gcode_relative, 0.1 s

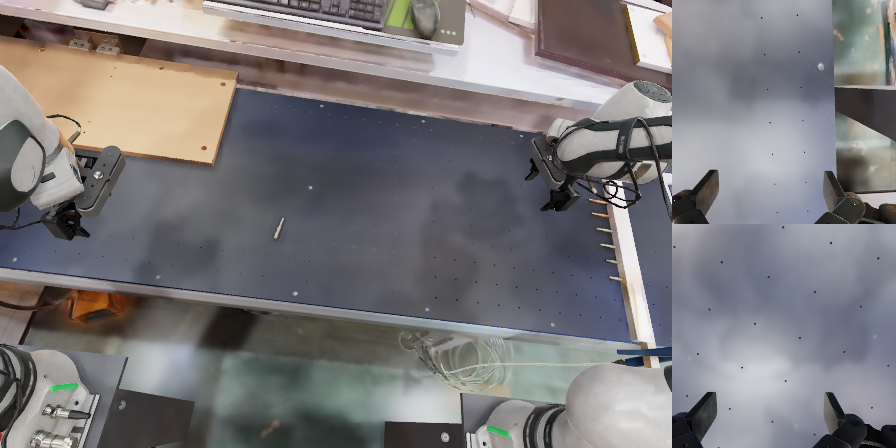R 561 -555 53, -2 3 -100, 96 29 -1, 89. L 315 419 130, 0 -1 -100, -100 9 0, 89. Camera 0 1 838, 46 -6 -89, 9 -99 11

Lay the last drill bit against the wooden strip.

T1 G91 G1 X-7.0 Y28.0 Z0.1 A0.0 B0.1 C2.4 S89.1
